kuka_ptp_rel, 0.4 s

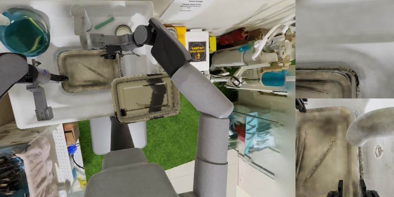R joints 79 11 -116 -45 63 7 52, 496 56 -4, -10 61 -78, 99 3 -9, 28. L joints -96 48 127 -87 20 -49 -45, 375 244 -2, -14 -11 -98, -4 99 -11, 29. Camera 397 20 738, -17 -21 -96, -4 -97 22

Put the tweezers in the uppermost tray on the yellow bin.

R: PTP_REL {A1 1.64, A2 1.86, A3 0.14, A4 -2.98, A5 0.16, A6 0.97, A7 -0.22}
R: GRIP(29.1)
L: PTP_REL {A1 -1.99, A2 0.61, A3 0.30, A4 -1.27, A5 -2.03, A6 -0.38, A7 -1.82}
L: GRIP(29.7)
